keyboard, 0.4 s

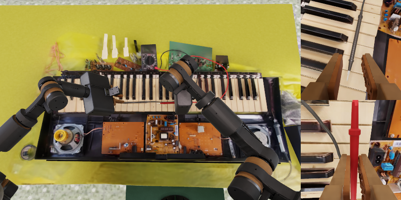R 98 846 324, 0 100 0, 2 0 -100, 6. L -119 832 332, 63 76 15, 23 0 -97, 17. Camera 935, -1 93 37, 100 1 0

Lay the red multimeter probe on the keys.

R> d1 f7 x6 L> x1
